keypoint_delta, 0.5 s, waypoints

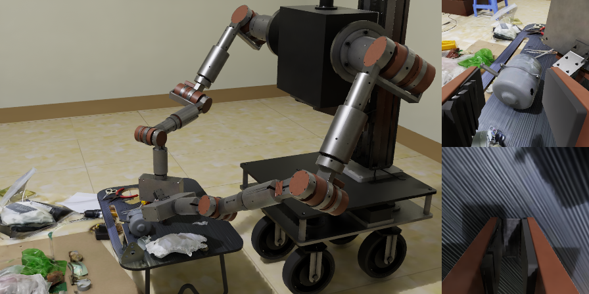R -202 839 1599, -1 100 -1, -96 -1 26, 12. L -213 729 1453, -62 37 70, 75 -1 67, 39. Base. Camera 859, 0 34 94, 100 0 0

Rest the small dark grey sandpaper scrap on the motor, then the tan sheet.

R500443501500500505507501497 L498499497504501502497500496 B500500500
